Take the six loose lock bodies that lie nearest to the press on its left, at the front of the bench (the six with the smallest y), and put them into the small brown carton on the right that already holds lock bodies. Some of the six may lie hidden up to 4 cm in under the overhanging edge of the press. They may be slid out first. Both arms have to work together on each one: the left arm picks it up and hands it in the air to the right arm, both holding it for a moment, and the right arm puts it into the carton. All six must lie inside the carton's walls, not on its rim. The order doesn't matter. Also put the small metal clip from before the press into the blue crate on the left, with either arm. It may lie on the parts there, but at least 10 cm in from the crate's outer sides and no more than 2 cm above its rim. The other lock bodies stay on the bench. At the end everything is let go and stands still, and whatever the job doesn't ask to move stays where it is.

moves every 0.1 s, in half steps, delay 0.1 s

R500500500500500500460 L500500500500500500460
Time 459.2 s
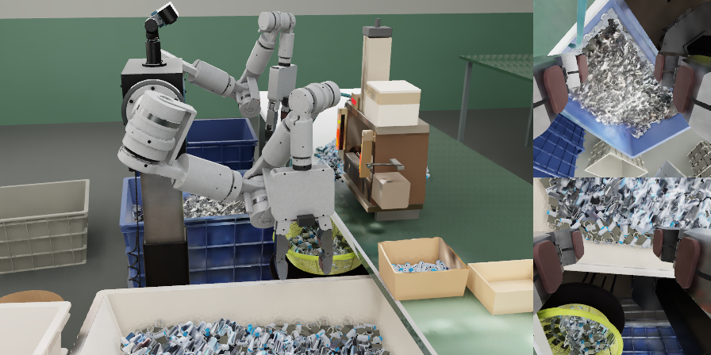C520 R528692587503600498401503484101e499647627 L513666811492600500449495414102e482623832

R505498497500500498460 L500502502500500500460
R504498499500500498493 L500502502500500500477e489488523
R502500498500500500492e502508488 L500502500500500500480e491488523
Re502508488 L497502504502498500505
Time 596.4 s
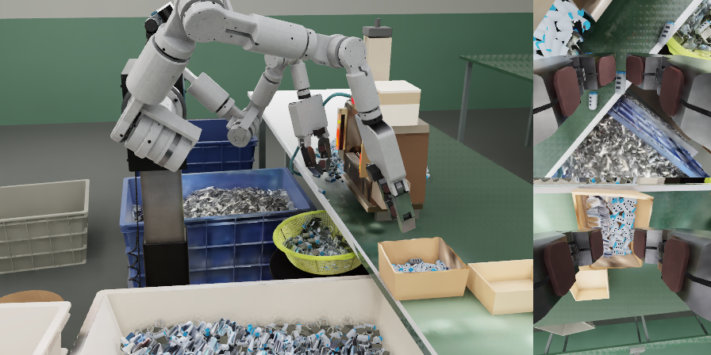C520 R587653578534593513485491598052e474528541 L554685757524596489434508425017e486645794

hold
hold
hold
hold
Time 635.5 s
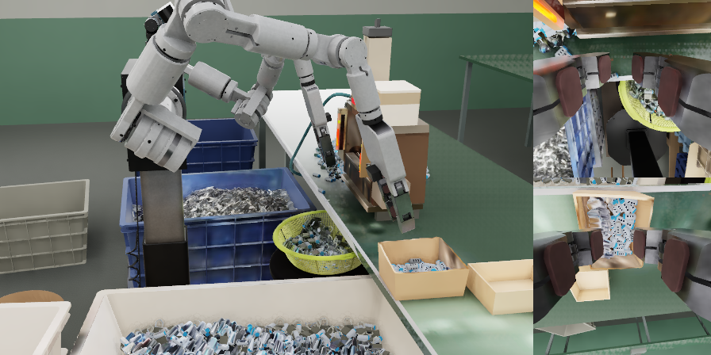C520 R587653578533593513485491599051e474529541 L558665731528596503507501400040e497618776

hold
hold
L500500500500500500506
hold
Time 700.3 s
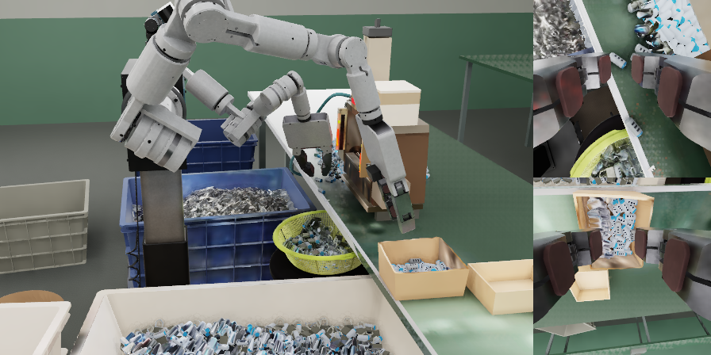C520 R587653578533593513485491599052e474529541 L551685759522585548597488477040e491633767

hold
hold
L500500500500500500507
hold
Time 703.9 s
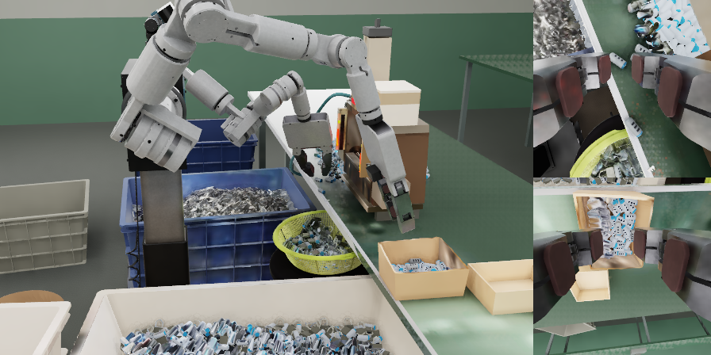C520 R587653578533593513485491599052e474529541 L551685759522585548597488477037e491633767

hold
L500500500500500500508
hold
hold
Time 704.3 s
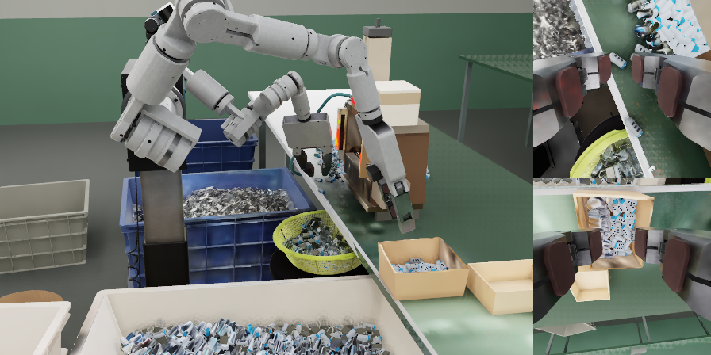C520 R587653578533593513485491599053e474529541 L551685759522585548597488477037e491633767

hold
L500500500500500500509
hold
hold
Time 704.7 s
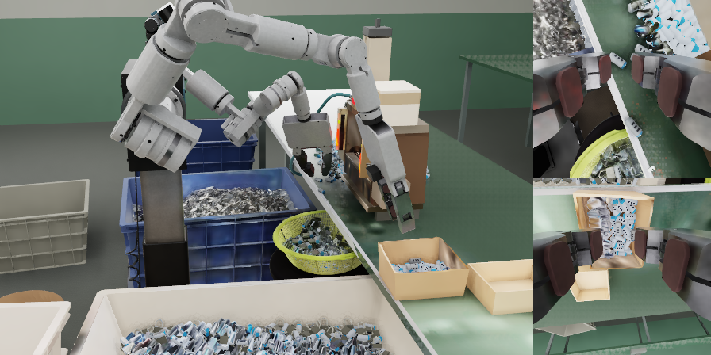C520 R587653578533593513485491599051e474529541 L551685759522585548597488477036e491633767

L500500500500500500505
hold
hold
hold
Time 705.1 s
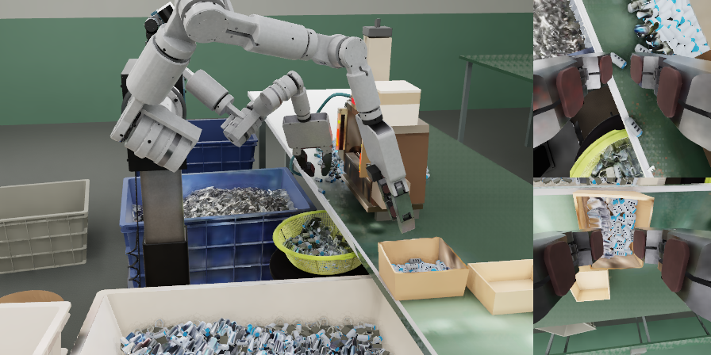C520 R587653578533593513485491599051e474529541 L551685759522585548597488477035e491633767

L500500500500500500506
L500500500500500500505
hold
hold
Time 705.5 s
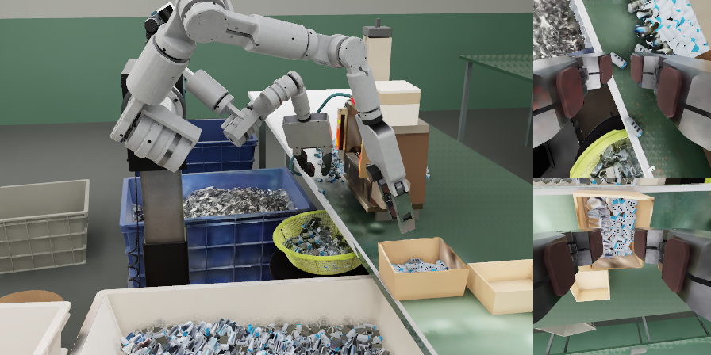C520 R587653578533593513485491599052e474529541 L551685759522585548597488477034e491633767

L500500500500500500507
hold
hold
hold
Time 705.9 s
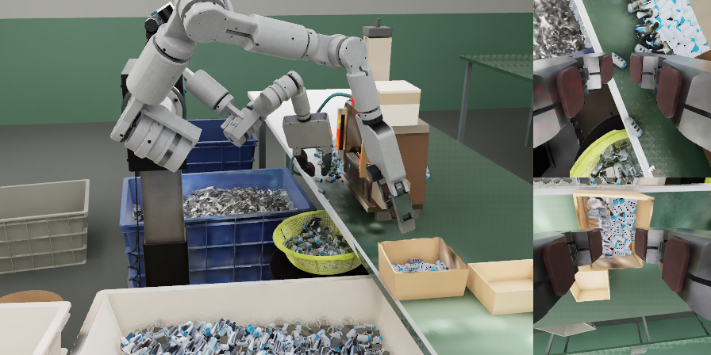C520 R587653578533593513485491599052e474529541 L551685759522585548597488477034e491633767

L500500500500500500508
hold
hold
hold
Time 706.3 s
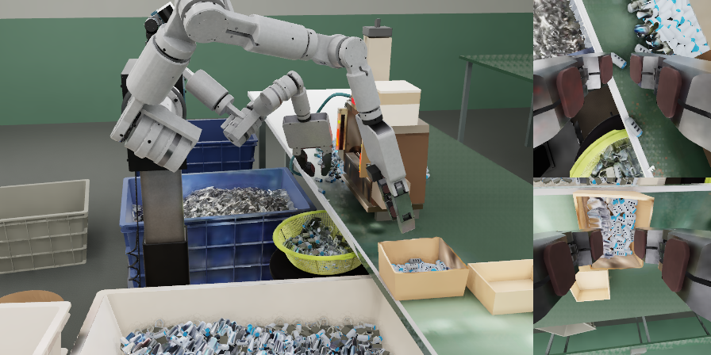C520 R587653578533593513485491599051e474529541 L551685759522585548597488477034e491633767

L500500500500500500507
hold
hold
hold
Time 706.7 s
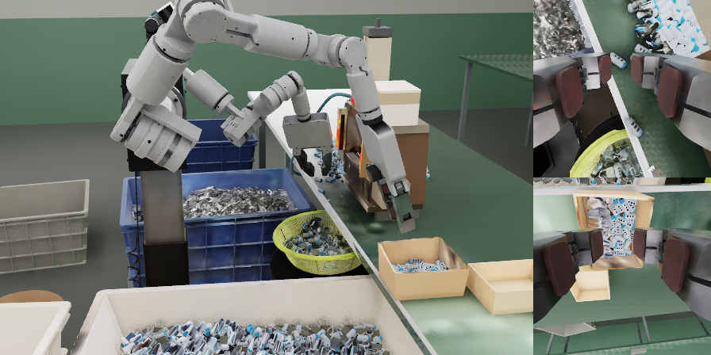C520 R587653578533593513485491599052e474529541 L551685759522585548597488477035e491633767

L500500500500500500506
L500502500497506504500e501502508
L500502500493524509500e502510531
L499502504490540515500e502518553
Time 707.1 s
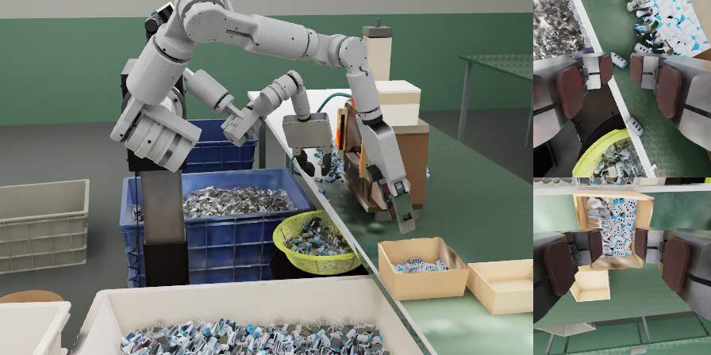C520 R587653578533593513485491599052e474529541 L551685759523586546596489472034e491634769

L499500506490548515507e499518563
L499494508491544509500e497518560
L497494508493530505500e498512544
L499498506498512502500e499504518
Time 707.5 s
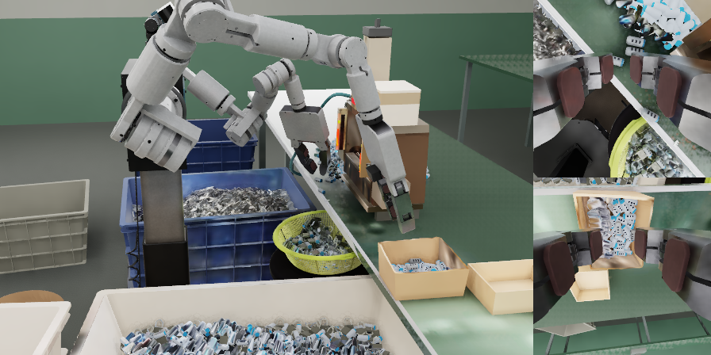C520 R587653578533593513485491599052e474529541 L551684760528591531582494444033e491637779

L499498504500502500507
hold
hold
L502500500500500500505
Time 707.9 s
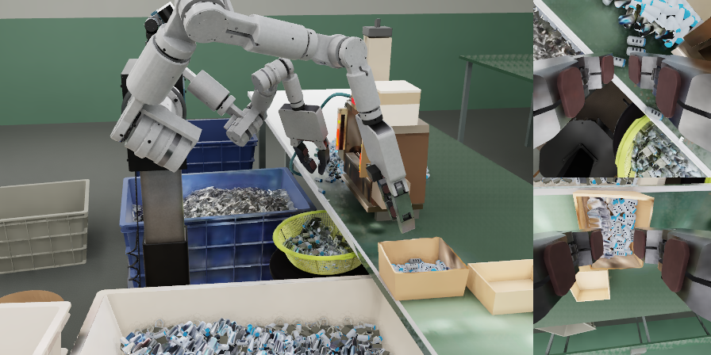C520 R587653578533593513485491599051e474529541 L551683760528591530581495441034e491637782

L500500500500500500505
L500500500
hold
L500500500500500500507
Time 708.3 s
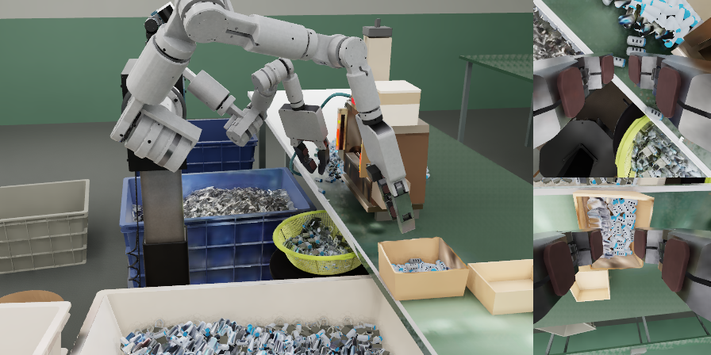C520 R587653578533593513485491599052e474529541 L551683760528591530581495441035e491637782

hold
hold
hold
L500500500500500500508
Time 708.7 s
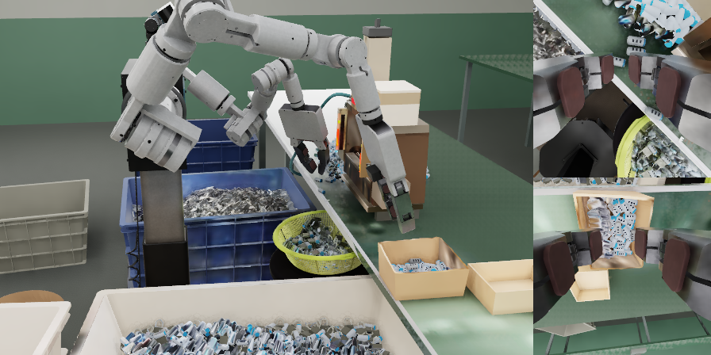C520 R587653578533593513485491599052e474529541 L551683760528591530581495441036e491637782

hold
hold
L500500500500500500505
L500500500500500500505
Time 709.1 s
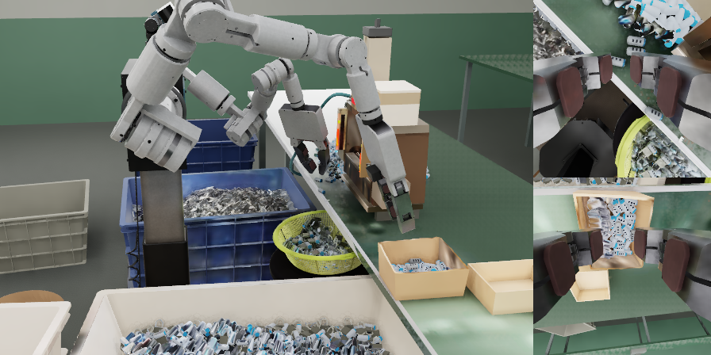C520 R587653578533593513485491599051e474529541 L551683760528591530581495441038e491637782

hold
hold
L500500500500500500507
hold
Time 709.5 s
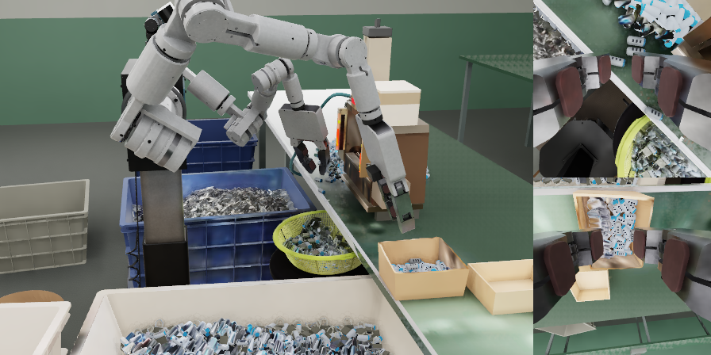C520 R587653578533593513485491599051e474529541 L551683760528591530581495441040e491637782

hold
hold
L500500500500500500507
hold
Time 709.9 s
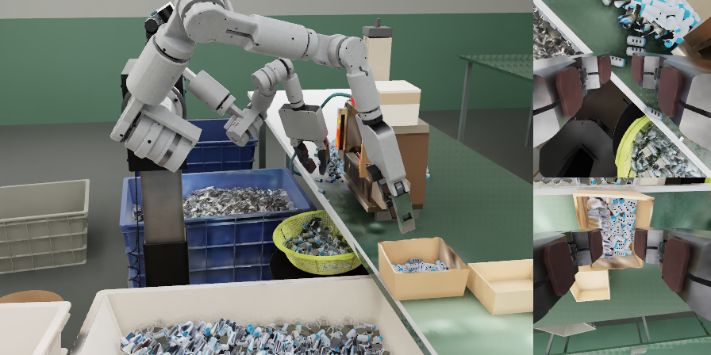C520 R587653578533593513485491599053e474529541 L551683760528591530581495441040e491637782

hold
hold
L500500500500500500508
hold
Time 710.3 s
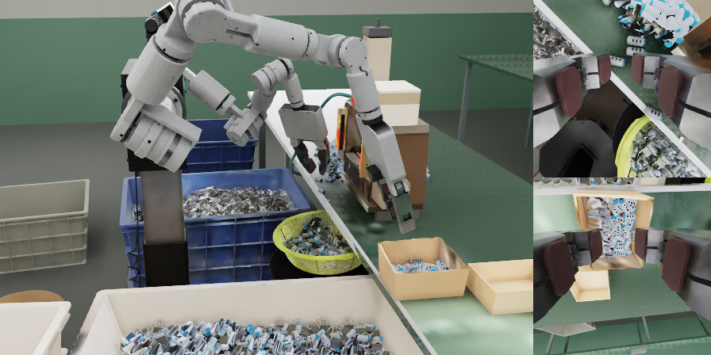C520 R587653578533593513485491599052e474529541 L551683760528591530581495441040e491637782

hold
hold
L500500500500500500506
hold
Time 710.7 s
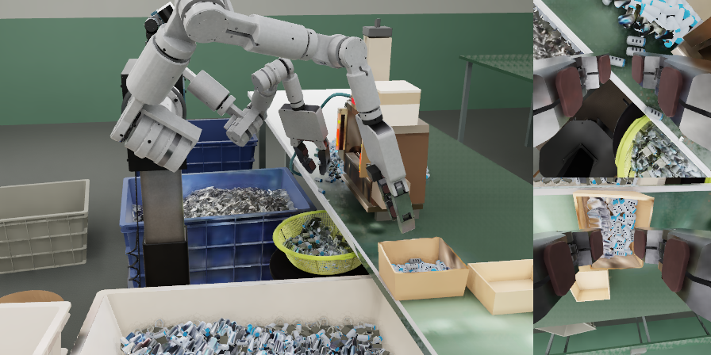C520 R587653578533593513485491599051e474529541 L551683760528591530581495441040e491637782

hold
L500500500500500500506
hold
hold
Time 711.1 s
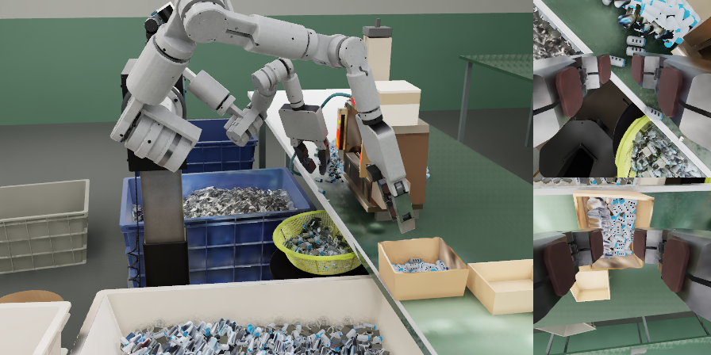C520 R587653578533593513485491599052e474529541 L551683760528591530581495441039e491637782

hold
L500500500500500500508
hold
hold
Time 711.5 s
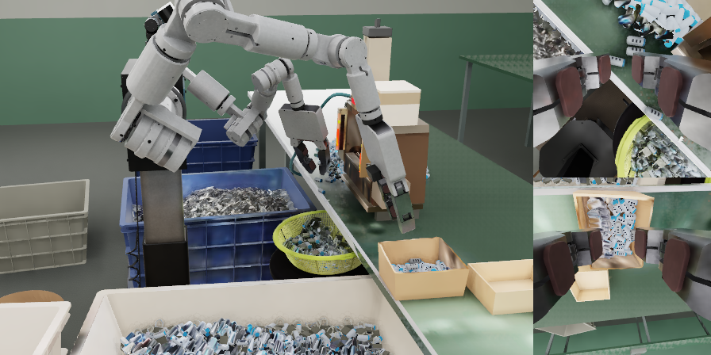C520 R587653578533593513485491599053e474529541 L551683760528591530581495441037e491637782

hold
L500500500500500500505
Le500500500
L500500500500504502500e500502500
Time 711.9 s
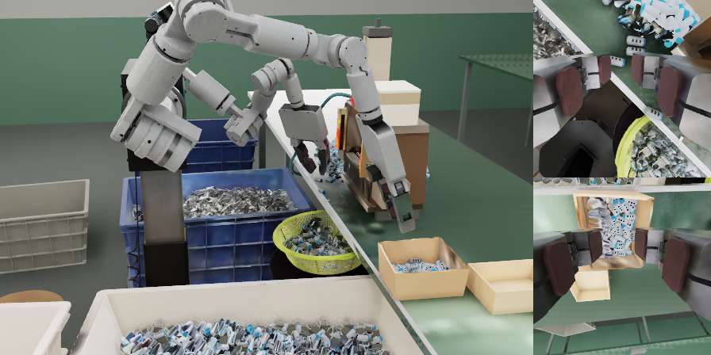C520 R587653578533593513485491599052e474529541 L551683760528591530581495441035e491637782

L500500500499510504505e498504502
L500500500501514504500e497504504
L500502500501520506500e497504504
L500502500499524508500e497506504
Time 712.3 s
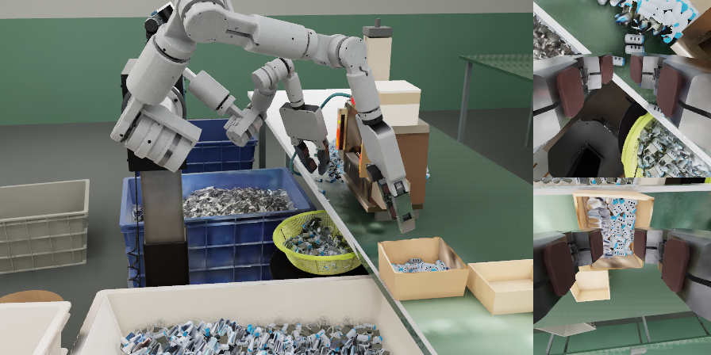C520 R587653578533593513485491599051e474529541 L551684760528592528575497434033e491638782

L500500500499526510509e497506504
L500500500501528510500e498504502
L500500500501532510500e497506504
L500500500501536510500e495508505
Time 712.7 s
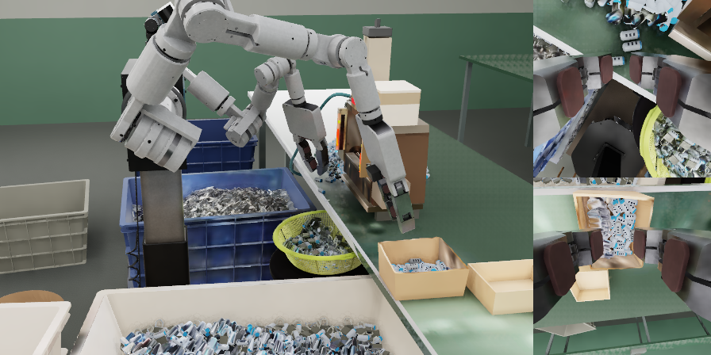C520 R587653578533593513485491599052e474529541 L551684760526594523560503420033e490639783

L500500500499536508508e495510505
L500500502499538508500e495510505
L501500504499540508500e495508505
L501498504499540508505e495508505
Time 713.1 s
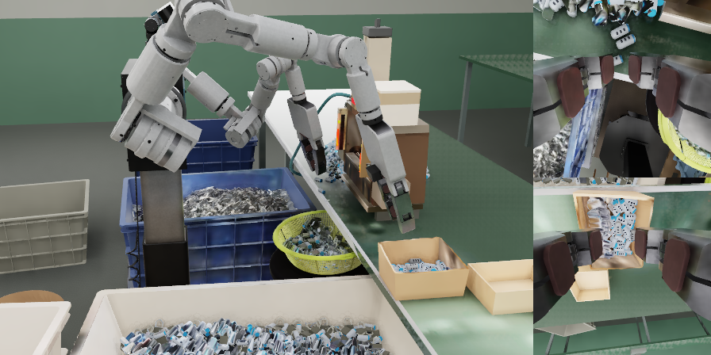C520 R587653578533593513485491599052e474529541 L551683760525596515534506406034e489641784

L501498504499540506500e495508505
L501498504499540504500e493510505
L501500506500540502500e493510505
L501500504500538502508e493510505
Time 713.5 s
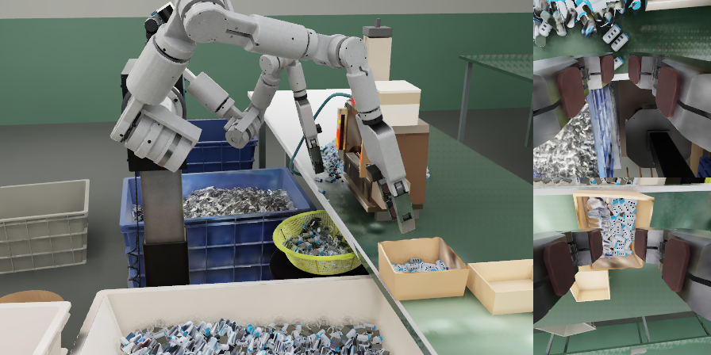C520 R587653578533593513485491599051e474529541 L551683761525597507503507400035e488643785

L501498506500536502500e495506503
L503498507500534500500e495508503
L503498507500532500500e495508505
L501500508500532500507e495508503
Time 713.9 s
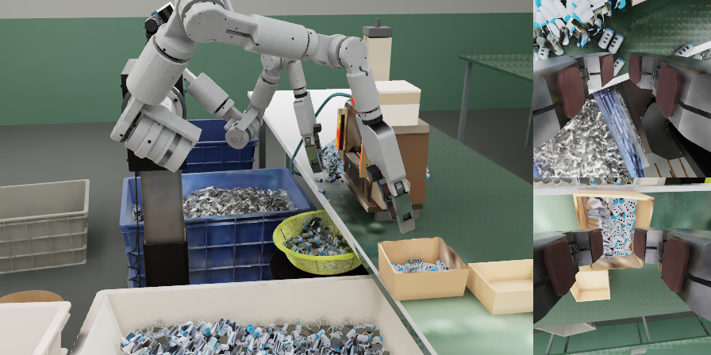C520 R587653578533593513485491599051e474529541 L551683762525597501476507403036e487645786

L501500508500528498500e495508503
L501500506500524498500e495506503
L501500504500520498500e498504502
L499500504500516498506e498504502
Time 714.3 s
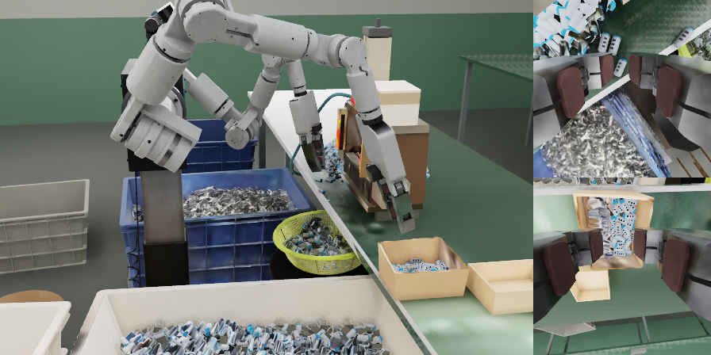C520 R587653578533593513485491599052e474529541 L552683763526597496457508410036e486646787

L499498504500512500500e498502502
L500500502500506500500e500500500
Le500500500
L500500500500502500508
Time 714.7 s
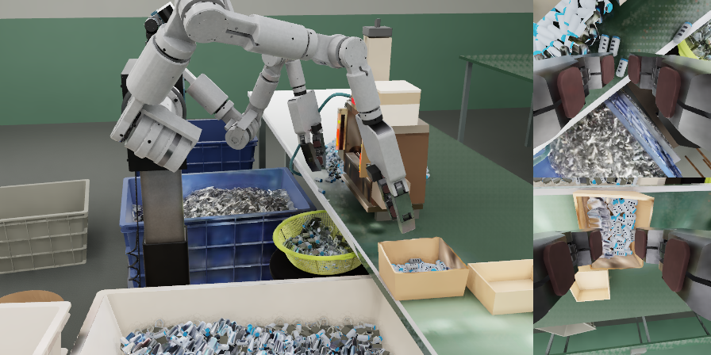C520 R587653578533593513485491599052e474529541 L552682764526596494451508413035e486647787

hold
hold
hold
L502500500500500500506
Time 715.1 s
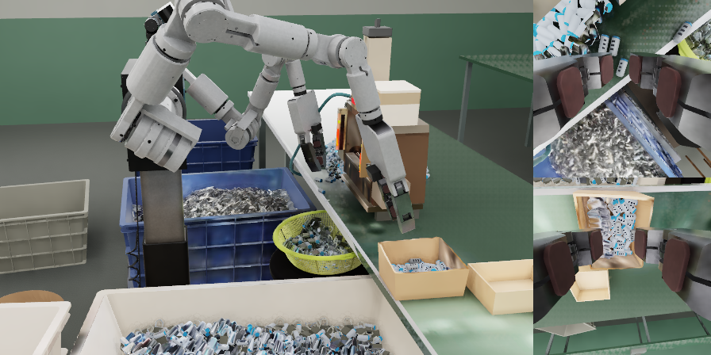C520 R587653578533593513485491599051e474529541 L552683764526596494451508413037e486647787

hold
hold
L500500500500500500506
hold
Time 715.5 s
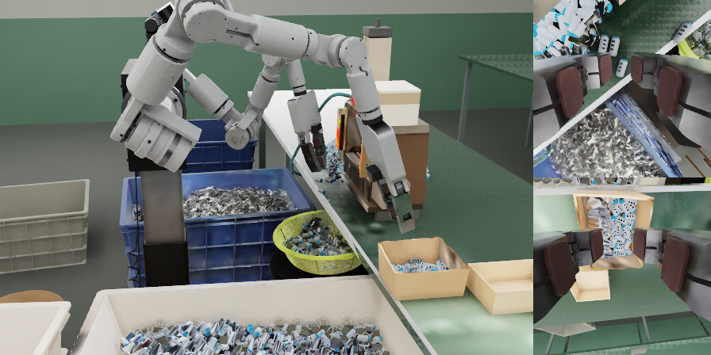C520 R587653578533593513485491599051e474529541 L552683764526596494450508414039e486647787

hold
hold
L500500500500500500507
hold
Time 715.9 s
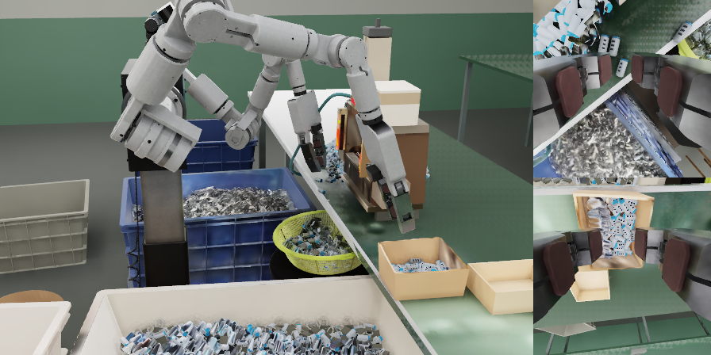C520 R587653578533593513485491599053e474529541 L552683764526596494450508414040e486647787

hold
hold
hold
L500500500500500500507
